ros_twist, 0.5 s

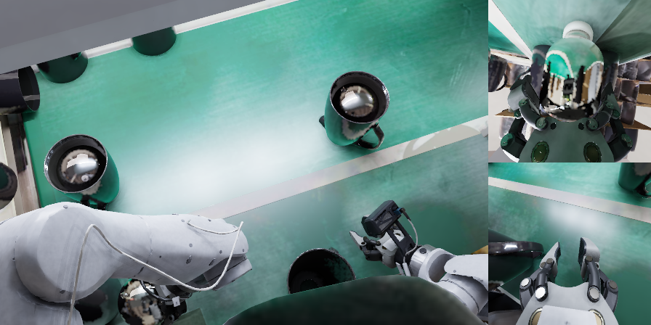R 323 -246 73, 64 48 -60, 50 -85 -15, 35. L 258 219 103, -14 65 -75, -93 -35 -13, 119. Camera 183 36 1018, 34 -6 -94, -18 -98 0

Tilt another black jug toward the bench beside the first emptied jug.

right_twist: {linear: {x: 0.170, y: -0.091, z: 0.005}, angular: {x: -0.04, y: -0.02, z: -1.06}}
right_gripper: {position: 0.035}
left_twist: {linear: {x: 0.012, y: -0.055, z: 0.063}, angular: {x: 0.00, y: 0.00, z: -0.01}}
left_gripper: {position: 0.121}
